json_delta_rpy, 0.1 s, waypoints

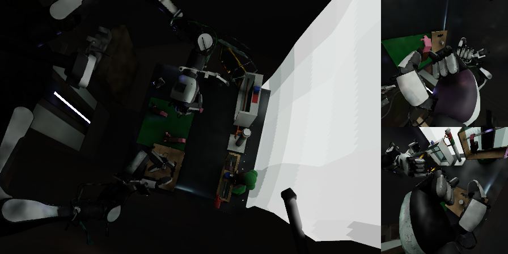R 428 -175 151, 81 14 -57, 8 -99 -13, 26, tips 19 98 73, 20 47 77, 16 74 8, 35 72 0, 52 73 -14. L 438 73 130, -8 -16 -98, -18 -97 18, 23, tips 33 -93 68, 30 -43 69, 21 -72 11, 36 -69 -3, 50 -67 -14. Camera 531 -268 1162, -7 25 -97, 97 26 0

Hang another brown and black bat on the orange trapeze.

{"right": {"position": {"x": 0.0, "y": 0.5, "z": -0.5}, "rotation": {"roll": 0.1, "pitch": -0.3, "yaw": -0.4}, "grip": 0.34, "thumb": {"thumb_x": 0.1, "thumb_y": -0.7, "thumb_z": -0.1}, "index": {"index_x": 0.0, "index_y": 1.0, "index_z": -0.3}}, "left": {"position": {"x": 15.0, "y": -2.7, "z": 35.9}, "rotation": {"roll": -7.0, "pitch": -11.4, "yaw": 3.0}, "grip": 0.00, "little": {"little_x": 0.0, "little_y": 0.0, "little_z": -0.1}}}
